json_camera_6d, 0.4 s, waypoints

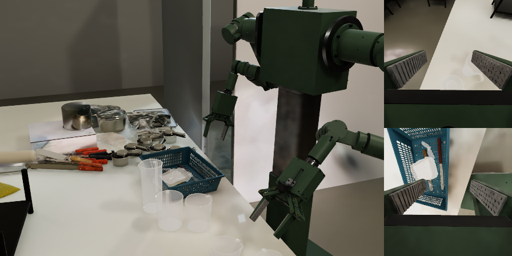R 98 48 1844, -29 94 19, 84 15 52, 85. L 190 269 1080, -62 77 -14, -52 -28 80, 85. Base. Camera 862, 0 -94 -34
{"right": {"position": [0.098, 0.048, 1.844], "rotation": [-0.457, -0.306, 0.835, 0.842, 0.153, 0.517], "gripper": 0.085}, "left": {"position": [0.190, 0.269, 1.080], "rotation": [-0.580, -0.572, -0.580, -0.525, -0.281, 0.803], "gripper": 0.085}, "base": [0.000, 0.000, 0.000]}

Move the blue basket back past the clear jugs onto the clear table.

{"right": {"position": [0.097, 0.048, 1.844], "rotation": [-0.459, -0.305, 0.834, 0.841, 0.152, 0.518], "gripper": 0.085}, "left": {"position": [0.190, 0.269, 1.080], "rotation": [-0.581, -0.572, -0.579, -0.524, -0.281, 0.804], "gripper": 0.085}, "base": [0.017, 0.010, 0.007]}
